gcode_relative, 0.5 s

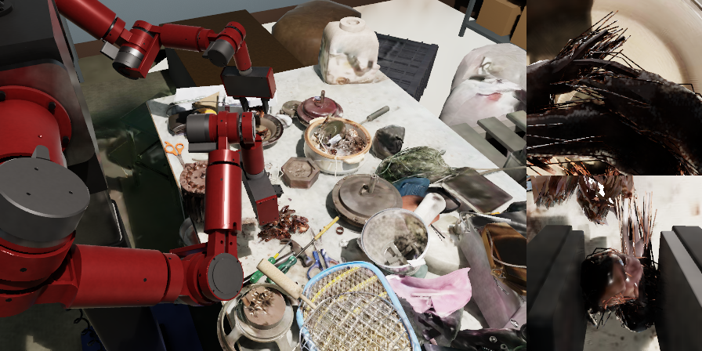R 390 -204 122, 13 9 -99, -9 -99 -11, 18. L 563 228 98, 24 7 -97, 74 -66 14, 58. Camera 131 -800 849, 30 67 -68, 91 -41 0

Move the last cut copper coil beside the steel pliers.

T1 G91 G1 X3.2 Y13.3 Z0.2 A-0.1 B-1.1 C2.6 S13.1
T2 G91 G1 X0.2 Y0.3 Z-8.1 A-1.2 B0.0 C4.3 S51.9
